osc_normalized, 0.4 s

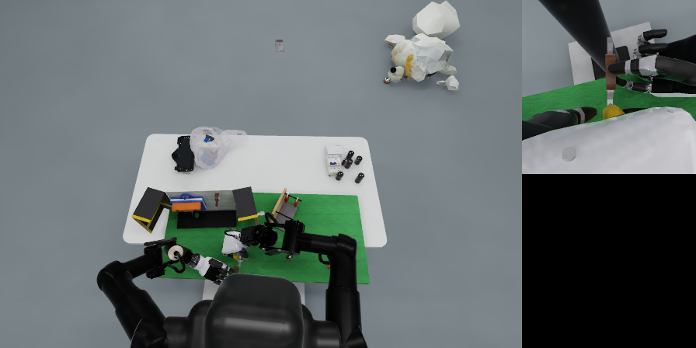R 266 73 150, -51 -5 -86, 19 97 -17, 27, tips -56 113 185, -63 166 203, -63 120 151, -83 124 141, -103 129 132. L 220 81 120, -5 -97 24, -1 -24 -97, 29, tips 36 113 188, 38 179 198, 43 126 147, 64 131 139, 85 135 132. Camera 34 -18 1286, 47 1 -88, 4 -100 1

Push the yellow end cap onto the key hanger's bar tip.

[0.056, 0.033, 0.240, -0.003, 0.005, 0.003, 0.27, 0.000, 0.000, 0.000, 0.000, 0.000, 0.000, 0.000, 0.000, 0.000, 0.000, 0.000, 0.000, 0.000, 0.000, 0.000, -0.016, 0.007, -0.013, 0.006, 0.014, 0.002, 1.00, 0.000, 0.000, 0.000, 0.000, 0.000, 0.000, 0.000, 0.000, 0.000, 0.000, 0.000, 0.000, 0.000, 0.000, 0.000]
